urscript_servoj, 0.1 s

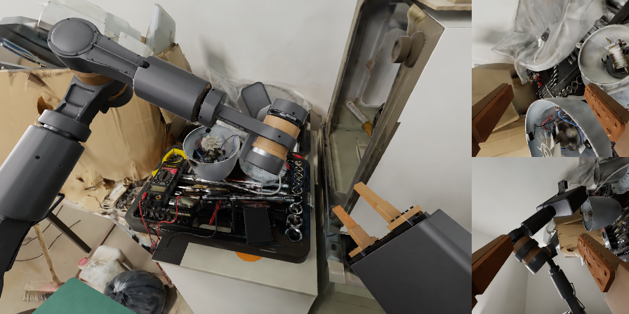R joints 5 78 120 129 -62 -94 49, 374 -36 232, 61 77 18, -5 26 -96, 49. L joints -38 92 22 -94 -72 99 -51, 601 200 175, 67 46 -59, -32 -54 -78, 57. Base. Head 24 44. Camera 140 23 506, 66 34 -67, 39 -92 -7
servoj([0.0866, 1.3547, 2.1016, 2.2576, -1.0867, -1.6491, 0.8476]) # right
rq_move(80) # right
servoj([-0.6669, 1.5989, 0.3768, -1.6475, -1.2522, 1.7236, -0.8846]) # left
rq_move(52) # left
set_base([0.000, 0.000, 0.0000])
set_head([0.4198, 0.7607])

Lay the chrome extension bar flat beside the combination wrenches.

rq_move(78) # right
servoj([-0.6424, 1.6019, 0.3448, -1.6341, -1.2590, 1.7459, -0.8459]) # left
set_base([0.000, 0.000, -0.0002])
set_head([0.4189, 0.7591])
